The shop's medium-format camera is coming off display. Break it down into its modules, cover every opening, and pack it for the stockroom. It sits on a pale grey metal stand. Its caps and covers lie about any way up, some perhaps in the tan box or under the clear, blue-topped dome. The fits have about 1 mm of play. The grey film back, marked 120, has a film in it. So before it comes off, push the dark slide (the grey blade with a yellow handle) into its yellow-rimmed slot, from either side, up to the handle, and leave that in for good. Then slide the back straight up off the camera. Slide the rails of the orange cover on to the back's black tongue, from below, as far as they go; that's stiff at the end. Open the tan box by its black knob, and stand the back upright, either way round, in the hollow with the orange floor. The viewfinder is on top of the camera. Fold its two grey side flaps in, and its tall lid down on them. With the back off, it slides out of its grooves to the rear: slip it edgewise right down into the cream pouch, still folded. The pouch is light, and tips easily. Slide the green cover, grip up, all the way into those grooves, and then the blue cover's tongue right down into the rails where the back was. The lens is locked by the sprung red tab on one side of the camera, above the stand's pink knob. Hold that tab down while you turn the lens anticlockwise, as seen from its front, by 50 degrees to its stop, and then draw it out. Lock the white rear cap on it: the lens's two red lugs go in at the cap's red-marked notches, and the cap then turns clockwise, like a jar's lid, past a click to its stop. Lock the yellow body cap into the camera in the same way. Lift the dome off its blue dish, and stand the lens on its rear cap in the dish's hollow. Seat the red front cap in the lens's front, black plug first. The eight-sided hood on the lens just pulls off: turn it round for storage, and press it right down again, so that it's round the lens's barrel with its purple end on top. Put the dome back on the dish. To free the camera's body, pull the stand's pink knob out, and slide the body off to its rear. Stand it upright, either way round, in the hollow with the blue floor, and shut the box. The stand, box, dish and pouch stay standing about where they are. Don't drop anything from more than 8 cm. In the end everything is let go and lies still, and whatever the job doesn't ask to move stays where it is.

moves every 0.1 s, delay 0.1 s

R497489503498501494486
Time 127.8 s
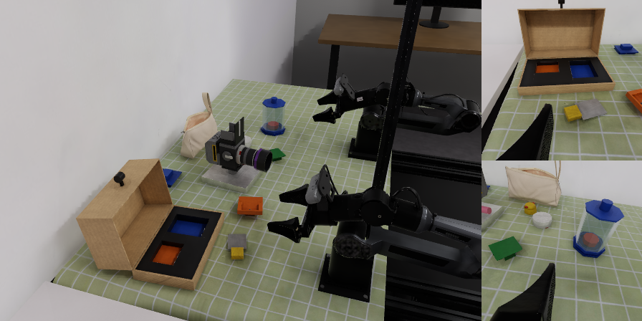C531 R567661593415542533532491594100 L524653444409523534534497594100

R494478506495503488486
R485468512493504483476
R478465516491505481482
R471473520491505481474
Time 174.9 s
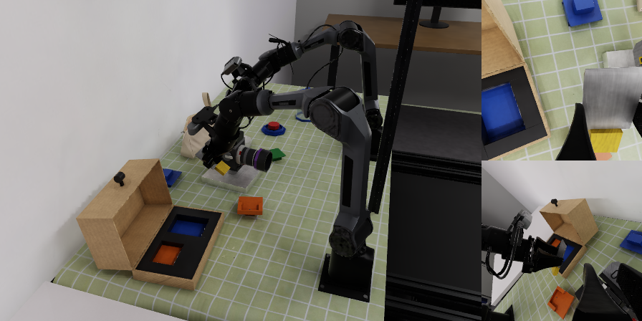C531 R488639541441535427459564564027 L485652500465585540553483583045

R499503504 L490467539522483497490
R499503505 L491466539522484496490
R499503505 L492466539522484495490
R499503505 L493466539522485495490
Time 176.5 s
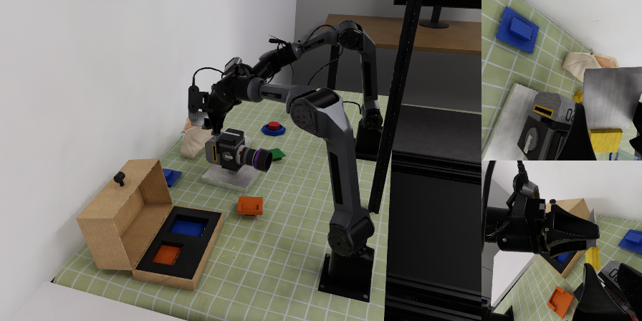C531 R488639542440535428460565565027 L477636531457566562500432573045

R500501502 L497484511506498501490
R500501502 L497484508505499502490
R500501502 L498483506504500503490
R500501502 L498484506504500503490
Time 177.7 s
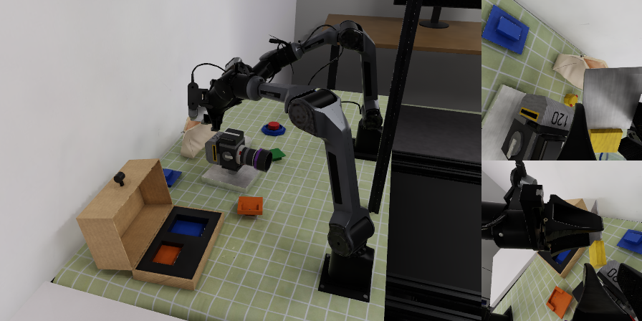C531 R488640543440535428460565565027 L476633534456563564498428570045

L500496500
L500496500
L500496500
L500496500
L501497500
L500497500
L500497500
L501497500
L500497500
L501497500
L500497500
L500497500
L500497500
R494504494 L501497500
R490507490 L501497500
R488508487499500499500 L500498500
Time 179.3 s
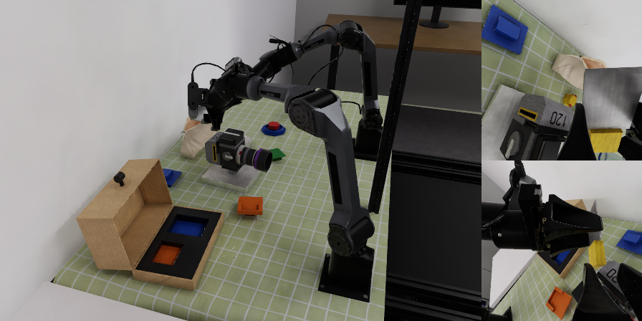C531 R488640543439535429460565565027 L476633534456563564498428569045

R489508486 L501498500
R490506487 L501497500
R491505489 L501497500
R491505489 L500497500
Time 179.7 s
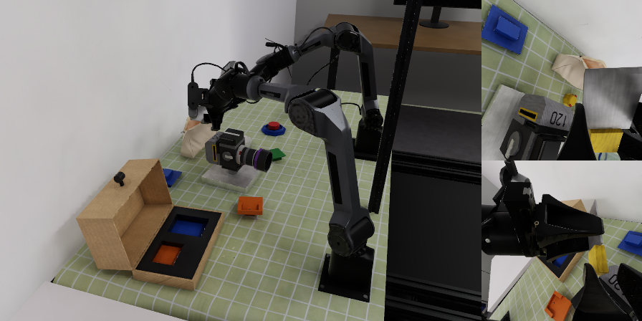C531 R484642540439535429461565565027 L476633534456563564498428569045

R492505490499500500500 L501497500
R493505489 L501498500
R493505489 L501498499
R494504490 L501498499
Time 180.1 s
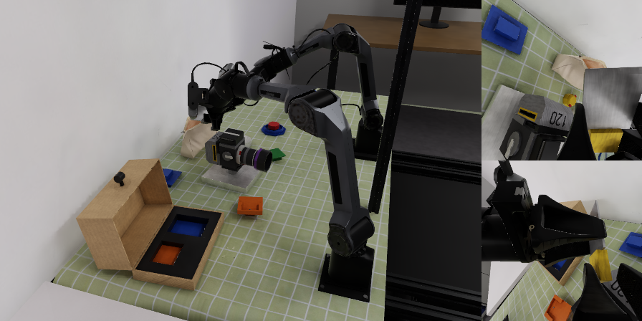C531 R483643538438534429462566565027 L476633534456563564498428569045

R495503492 L501498500
R496502494 L501498500
R497502495 L500498499
R498502495 L501498499
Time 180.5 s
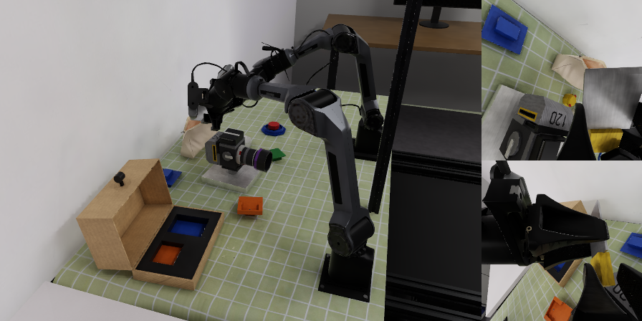C531 R482643537438534429462566565027 L476633534456563565498428569046

R498502495 L501498499
R499502496 L500498499
R499501497 L501498499
R499501497 L501498499
R498501497 L500498499
R499501497 L500498499
R499501497 L501498499
R499501497 L501498499
R499501497 L500498499
R499501497 L500498499
R499501497 L500498499
R499501497 L501498499
R499501497 L501498499
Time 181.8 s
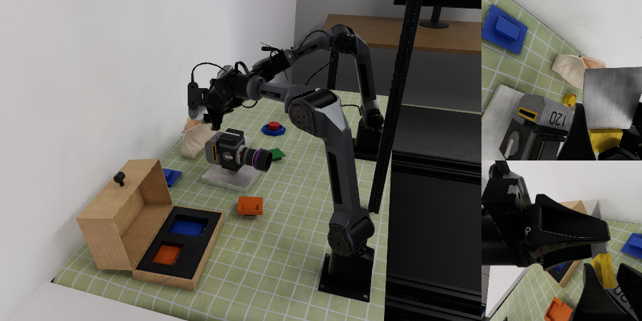C531 R481644537438534429462566565028 L476633534456563565498428569046

R500501498
L500498499
hold
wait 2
R500501499500500500473
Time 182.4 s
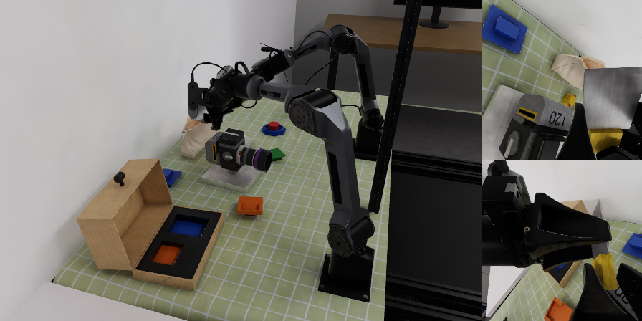C531 R481644536439534429462566565028 L476633534456562565498427569046

R500500499500500500473
R500501500500500500486
R500502501500500499489
R500501501500500499489
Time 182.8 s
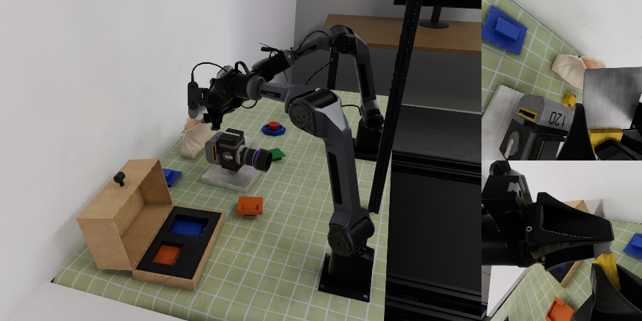C531 R481643535439534428461566564012 L476633534456562565498427569046

R500501501500500500489
R500502501
R500502501
R500502501
R500502501
R500502501
R500502500
R500502500
R500502500
R500502500
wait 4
L501500501500500500515
L501500501500500500515
L501500501500500500513
hold
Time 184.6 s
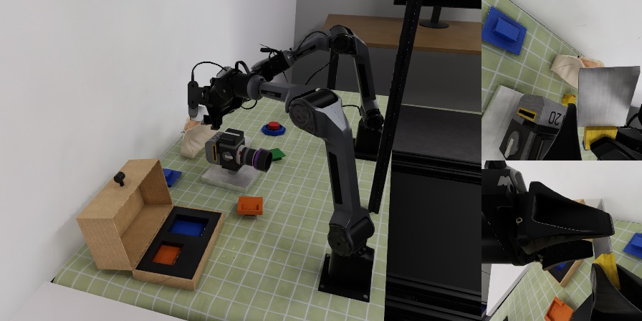C531 R481644535439534428461566564012 L476632534456562565499427569059

R501497500 L500503501
R501497500 L500503501
R501498500 L500502500
R501498500 L505495492
R501498500 L511487484
R501498500 L513482475499499500500
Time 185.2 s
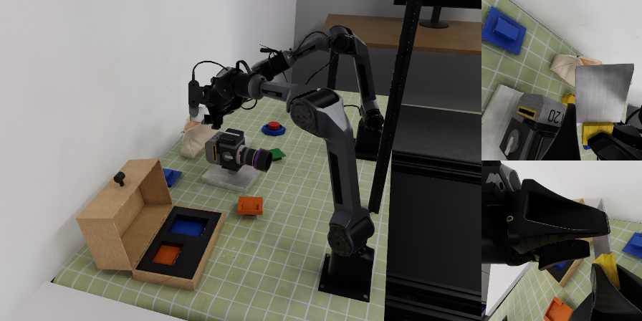C531 R481645536439534428461566564012 L477631533456562565499427568059

R501498500 L513481468498498500500
R501498500 L506487461496496500500
R501498500 L500492455495494500500
R501498500 L497495453494493501500
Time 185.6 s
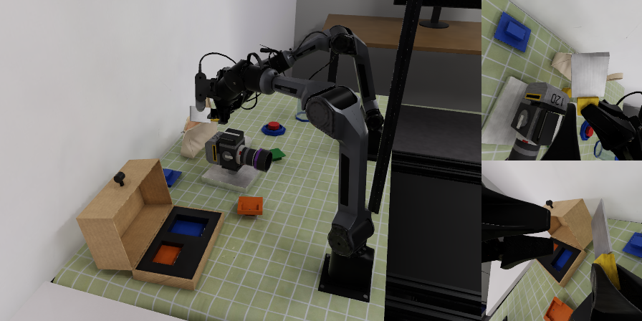C531 R481645536439534428461566564012 L481623524454561564499427568059

R507490500502499502490 L497498453494493501500
R513483501503499504490 L499499453494493501500
R517477502504498506490 L500499452494493501500
R519477505506497508490 L502500452494493501500
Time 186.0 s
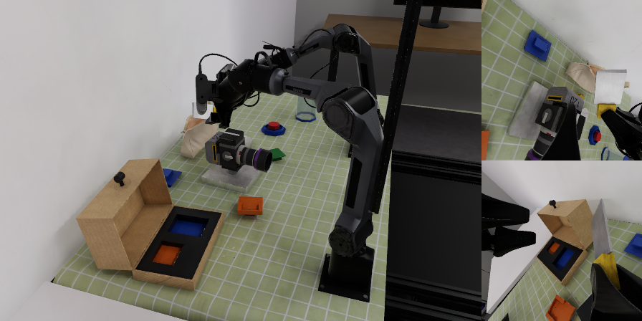C531 R484641535439534428459564565012 L481620509448562558495430571059

R520479508509496510490 L503501452494493501500
R521481509510495511490 L504502452494493501500
R521485509512495511490 L506504452494492501500
R519488509512494511490 L508505453493492501500
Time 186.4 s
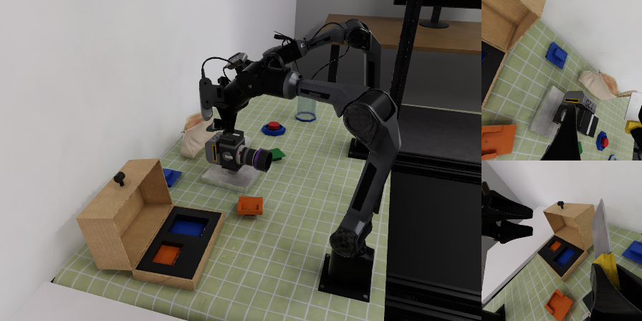C531 R489634537438534429452555568012 L482618496443563552491432573059

R518491510512494510490 L509505453493492501500
R517493510513494510490 L511507453493492500500
R516495511513494509490 L512508453493492500500
R515497510513494509490 L513509454493492500500
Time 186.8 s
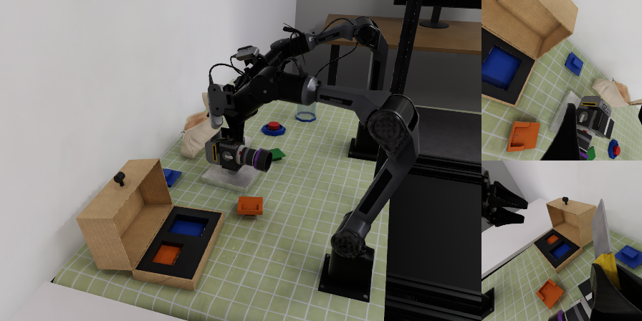C531 R495629541439537430441539571012 L486618480436564543486436576059

R514499511513494509490 L515510455493492500500
R513501512514494508490 L517511456493491499500
R512502512514494508490 L517513457493491499500
R511505513514493507490 L519514457493491499500
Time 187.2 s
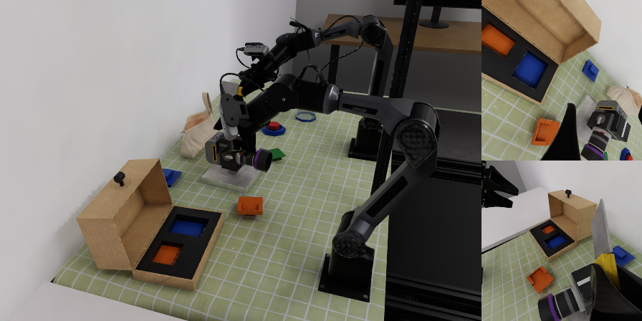C531 R499627544440541432434522572012 L491620466432565533481440578059

R510506513514493507490 L520516458493491499500
R509507514514493506490 L521516459493491499500
R509512518516492506490 L514512472495493499500
R508517521518490506490 L506509484497496498500
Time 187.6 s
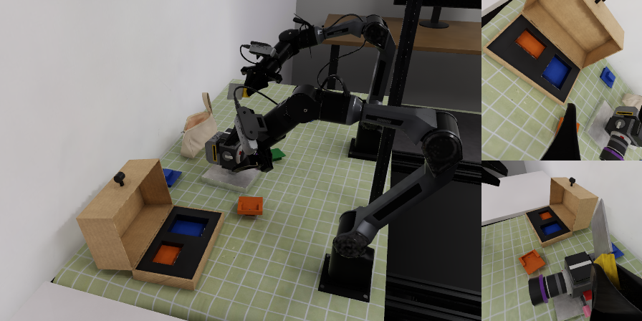C531 R502629548442547434428507569012 L497623454429566523474444579059

R504525525520489504490 L501506493498498498500
R500531528520488502490 L500505495
R497527523514491500490 L500505496
R493531521510493498490 L500505497
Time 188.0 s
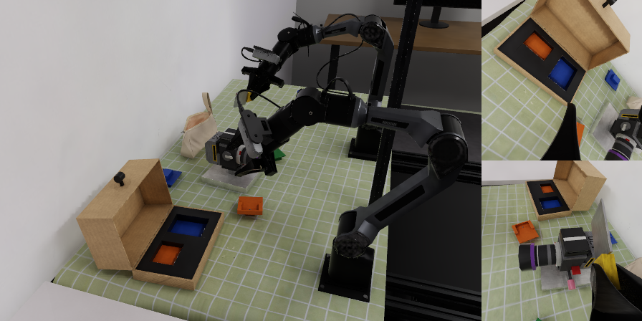C531 R504634555446557438421492561012 L498624452428566521473445579059

R490534519508493496490 L501505497
R487538520507493495490 L501505497
R486542519505494494490 L500505497
R486543516503495493490 L500505497
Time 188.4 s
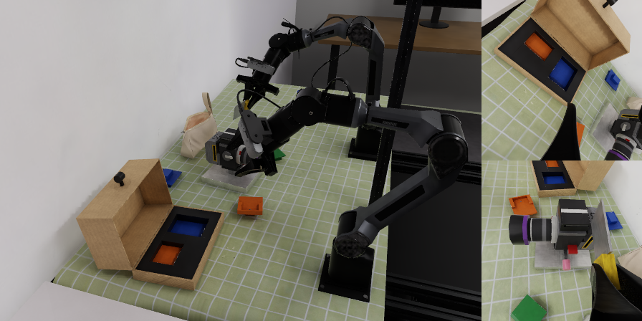C531 R501646561455566441416489553012 L498623452428566521472445579059

R487540513502496493490 L500505497
R490529510501497495490 L500505497
R492524508500498496490 L500505497
R492522506499498496490 L500505498
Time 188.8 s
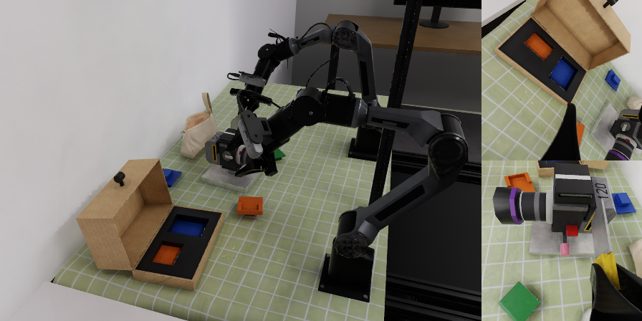C531 R498658565462571441413495549012 L498624452428566521472445579059

R493521505499499496490 L500504498
R494519504499499496490 L500503499
R495516504499499497490 L500502499
R495513504 L499502500
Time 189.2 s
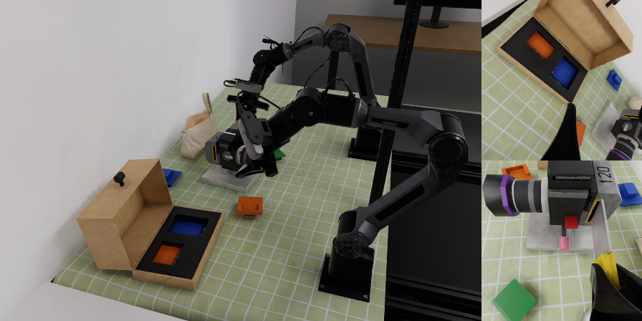C531 R497664565465572440413499549012 L498624451429567520471445579059

R496512503499499498490 L499502500
R496511503 L499502500
R495511504499499498490 L499502500
R496511504 L499502500
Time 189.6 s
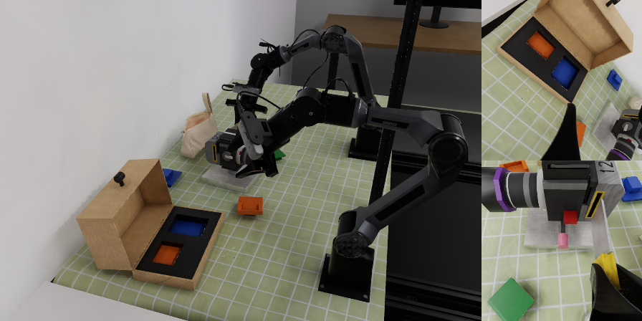C531 R496667566467572439412501548012 L498624451429567520471446579059

R497508503
R498506502
R498504502
R498503502
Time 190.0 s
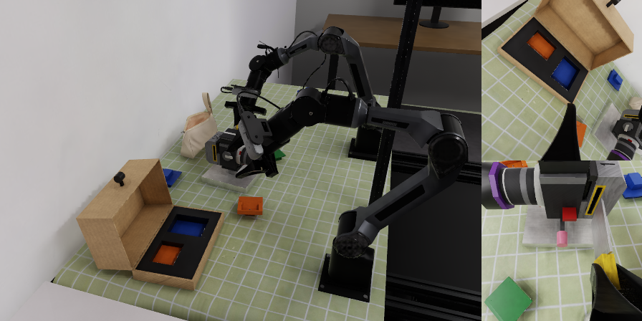C531 R495669566468573439412502548012 L498624451429567520471446579059

R498503502
R498503502
R498503502
R498503503
R499502502
R499501502
hold
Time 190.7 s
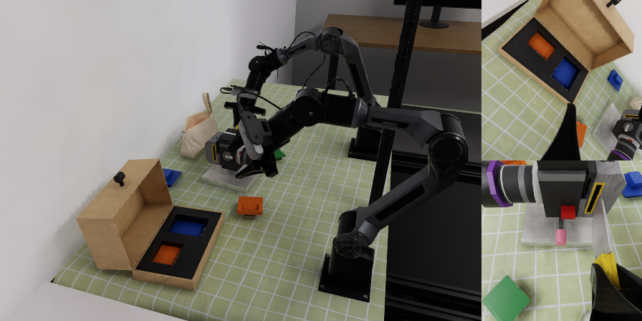C531 R495670566468572439412502548012 L498624451429567520471446579059

hold
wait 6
R500500496498500499490
R499501494497499498490
R499501492497499498490
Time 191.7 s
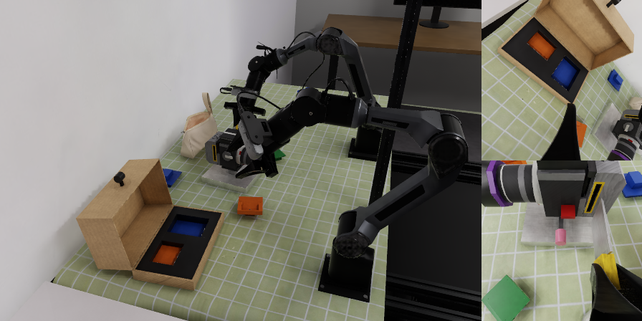C531 R495670566469572438412503547012 L498624451429567520471446579059

R497500490497499499490
R496499488
R497498490
R498498491
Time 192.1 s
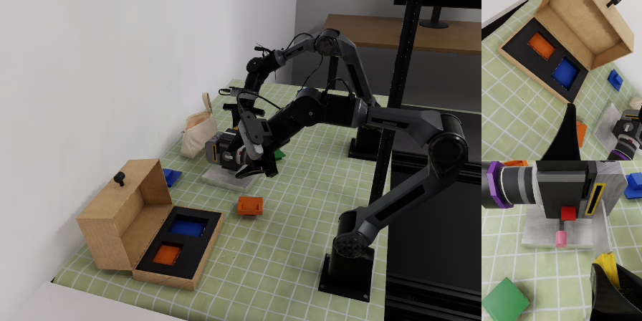C531 R494671565470571437411504546012 L498624451429567520471446579059

R499499494
R499499495
R499499495
R499499495
R499499495
R499499495
R499499496
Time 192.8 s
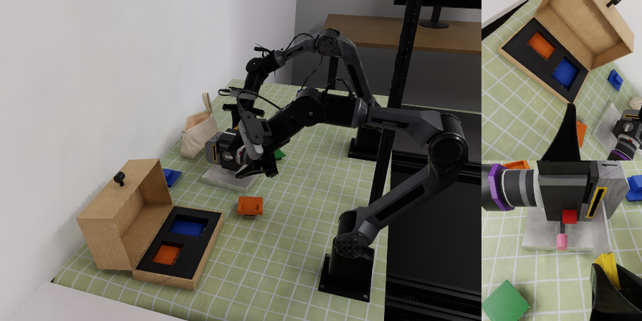C531 R494670564470571436411504546012 L498624451429567520471446579059

R499499497
hold
hold
hold
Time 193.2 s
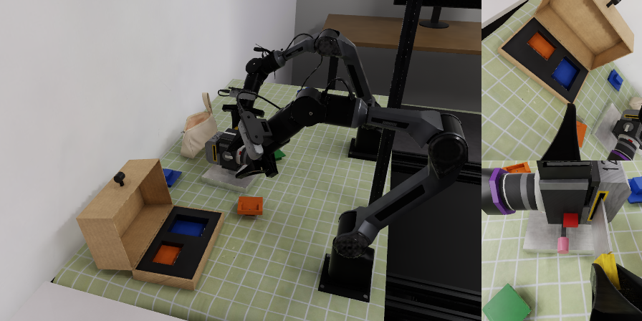C531 R494670563471571436411505546012 L498624451429567520471446579059

hold
R499500499
R498500498
R498499497
R497499496
R497500496
R496500496
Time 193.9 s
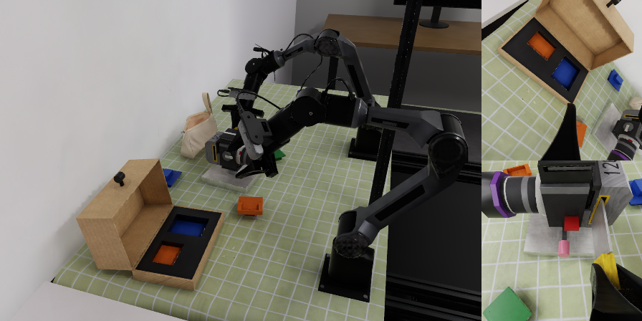C531 R494670562471571435411505546012 L498624451429567520471446579059

R496501495
R496501493
R496500492
R496500492
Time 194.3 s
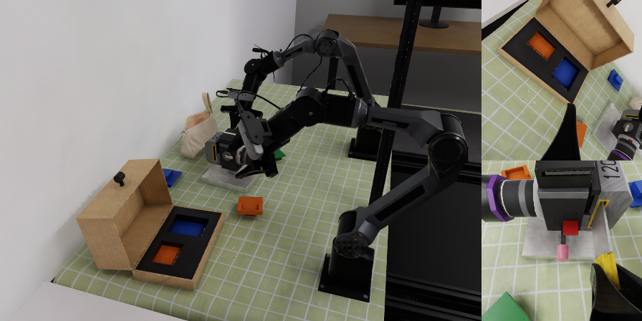C531 R493670560471571436411505546012 L498624451429567520471446579059

R496500492
R496500492
R496500492
R496500493
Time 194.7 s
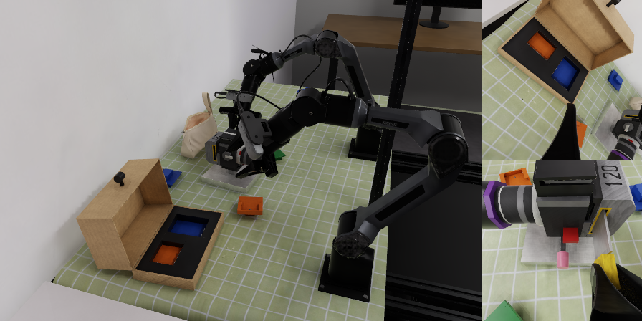C531 R491670557471571436411505546012 L498624451429567520471446579059

R496500493
R496500492
R496500493
R496500492
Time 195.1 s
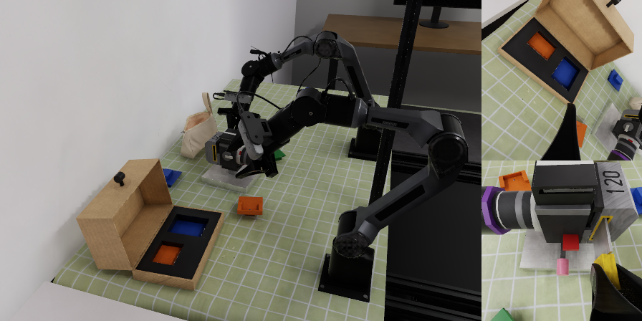C531 R490670555471571436411505546012 L498624451429567520471446579059

R496500492
R496500492
R496500492
R496500491
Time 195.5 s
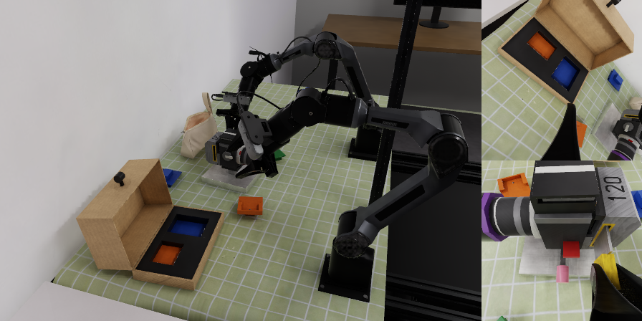C531 R489670553471571436411505546012 L498624451429567520471446579059

R495500491
R495500491
R495500491
R496500492
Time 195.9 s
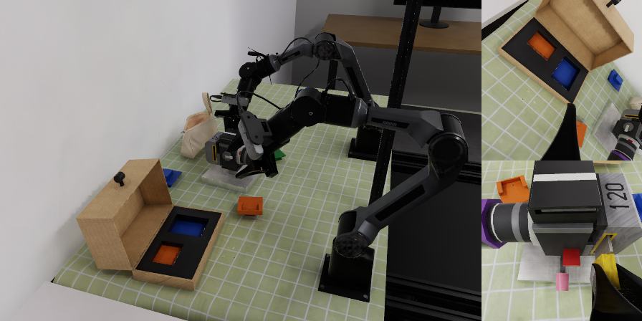C531 R488670551471571436411505546012 L498624451429567520471446579059

R496500492
R496499492
R496499492
R496499492
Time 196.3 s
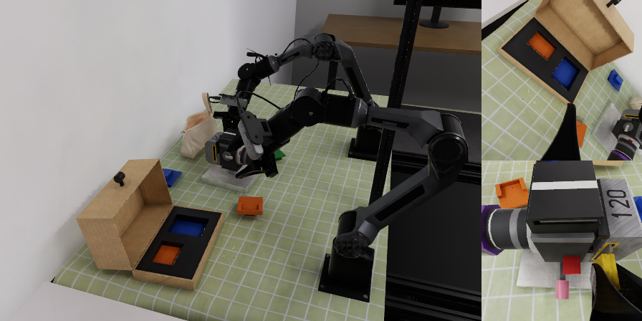C531 R487670549471571436411505546012 L498624451429567520471446579059

R497500495
R498500496
R498500497
R498500497
R498500497
R498500497
R498500497
R498500497
R498500497
R500500500
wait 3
R500500500500500500514 L500510507504499495500
R500500500500500500512 L499520515508499490500
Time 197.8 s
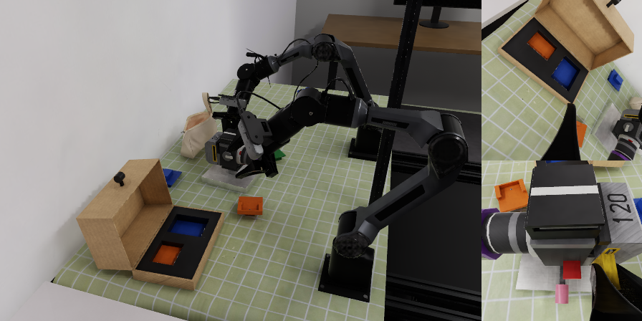C531 R487670548471571436411505546012 L498624451429567520471446579059

R501497503500500500509 L499528522512497485508
R502495508 L500532527514496482508
R504494511 L501531528515495482509
R505493513 L502531527515494482505
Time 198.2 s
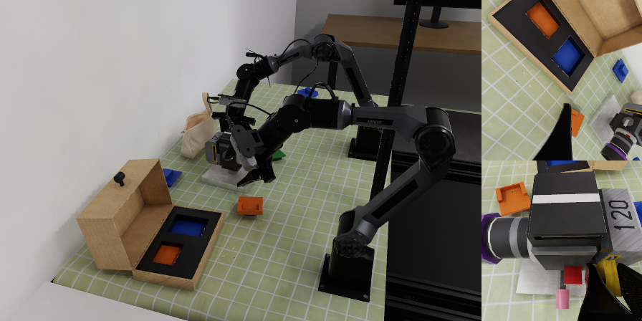C531 R486669546471571435411505546023 L497634457440576525459445573067

R506491515 L503529526515493482507
R506490516 L504528526514493482505
R506490515 L505528526514492482506
R506490515 L506527525513491482500
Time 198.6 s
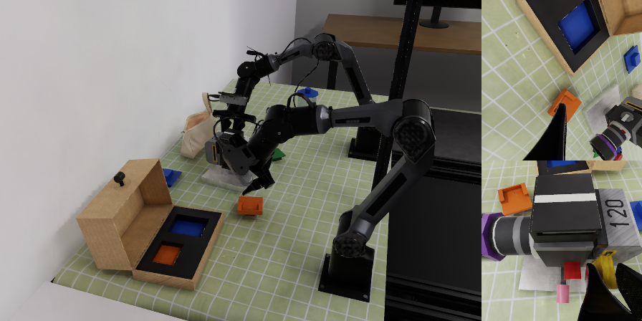C531 R487668548471570435411506546023 L498644464456583532443446561076

R506491514 L506526524512490481507
R506491514 L506526523512490481505
R505492513 L507525522511489481506
R505492513 L508525521511488481500
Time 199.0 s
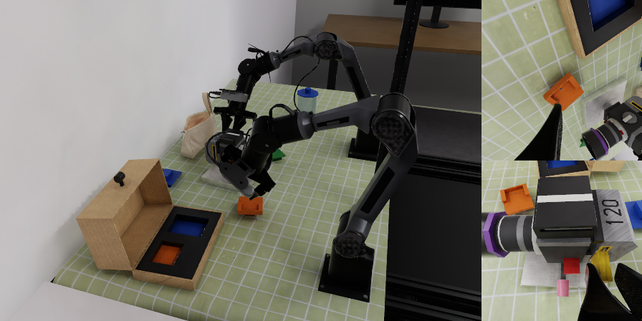C531 R488666549471570435411506546023 L499653470468587538428452550083

R505493513 L509524521510487481505
R505493512 L509524520509487481500
R505493512 L509523519508487481500
R505494511 L509523518508487481500
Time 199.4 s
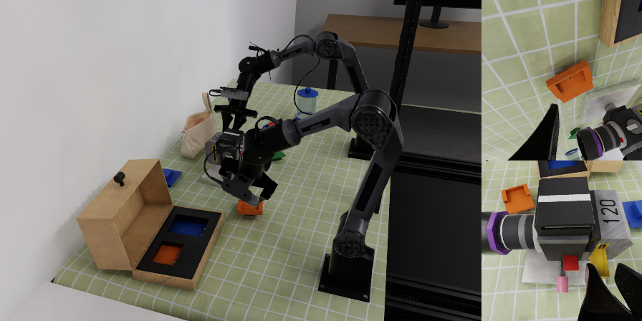C531 R488665551471570435411506546023 L501663476484588544412467534089

R505495511 L506515513506490487500
R504495510 L505513511505491488500
R504496510 L505512510504491489500
R504496510 L506513510504491488500
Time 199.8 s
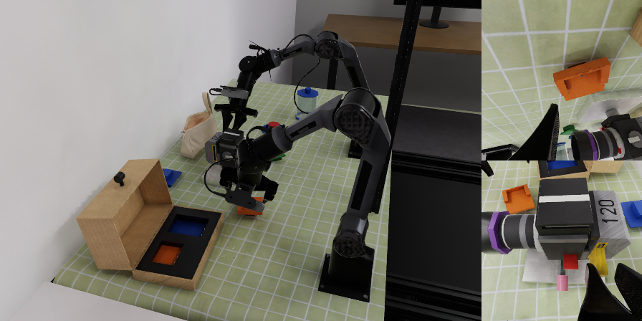C531 R488665551471570435411506546023 L503669479492588547405478524089

R504496510 L505509508503493491500
R504496510 L504507507502494493500
R504496509 L504506506502494494500
R504496509 L504507506502494493500
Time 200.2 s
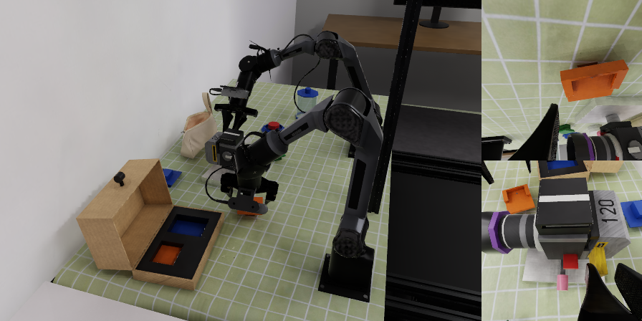C531 R488664551471570435411506546023 L504673481497587548402488516089

R503497507 L504507506502494493500
R503498506 L504507506502494493500
R503498506 L505507506502494493500
R503498505 L503504504502496495500
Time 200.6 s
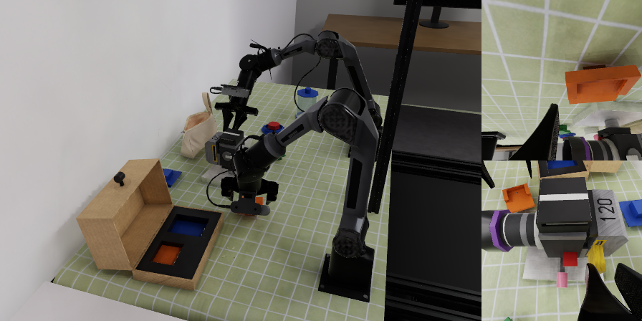C531 R489664552471570435411505546023 L505676482500587549401494510089

R503498506 L502502503502497497500
R503498505 L501500502
R503498505 L501500502
R503498505
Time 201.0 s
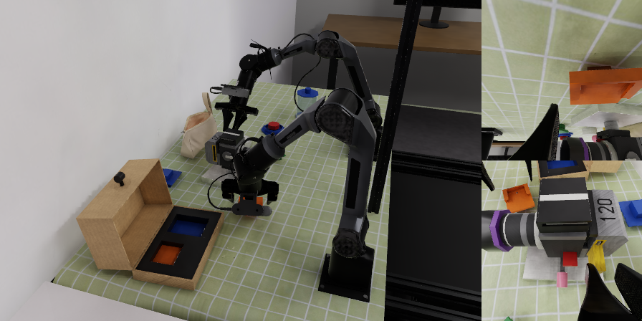C531 R489664552471570435411505546023 L505677482501587550400497508089

R503499505
R503499505
R502499504
R502500504
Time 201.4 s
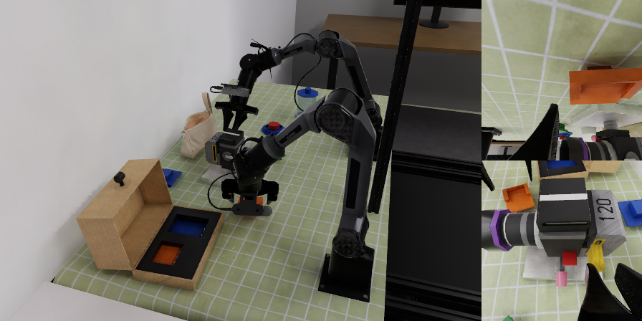C531 R489663553471571435411505546023 L505677482501587550400497507089

R502500504
R502500504
R502500503
R502500503
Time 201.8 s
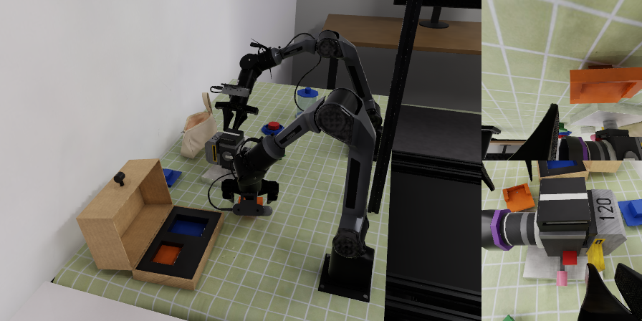C531 R489663553471571435411505546023 L506677483501586551400497506089

R502500503
R502500503
R502500503
R502500503
R502500502
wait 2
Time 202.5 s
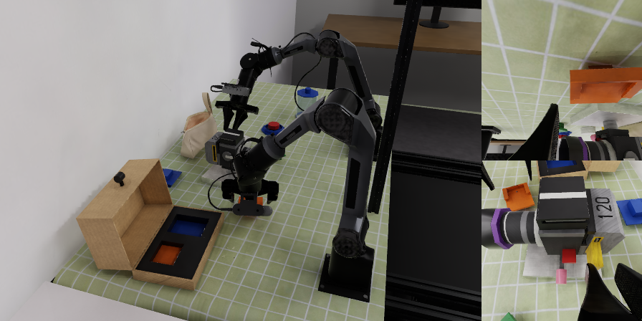C531 R489663554471571436411505546023 L506677483501586551400497506089

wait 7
L501507505
L501514509
L501517510499499500500
L499513508
L498510507
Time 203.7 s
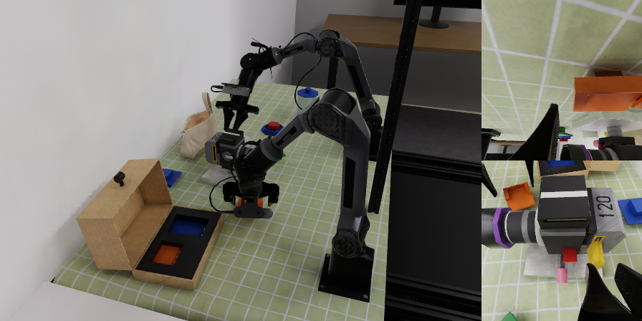C531 R489663554471571436411505546023 L506681485502586550400499507089

L498508506
L499508506
L499508505
L499505504
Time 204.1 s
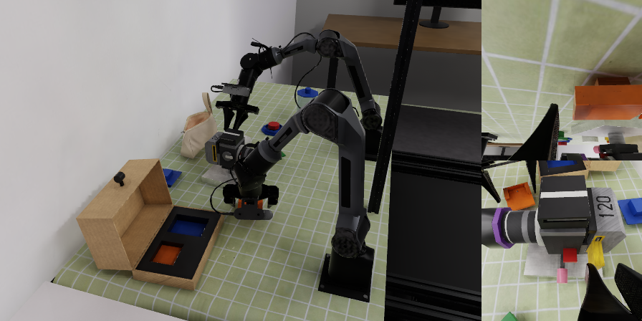C531 R489663554471571436411505546023 L506683487502587550400498506089

L499505503
L499506504
L499506504
L499504503
